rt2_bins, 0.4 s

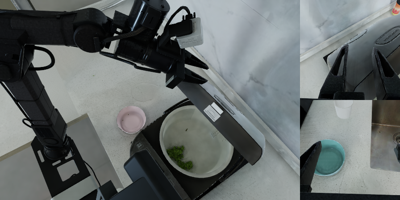R 133 -326 188, 91 3 -41, 4 -100 2, 101. L 386 135 416, 70 -58 -42, -64 -77 -1, 30. Camera 147 -5 768, 26 38 -89, 82 -57 0

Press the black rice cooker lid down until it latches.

0 128 128 128 128 128 128 0 79 124 76 164 169 133 179
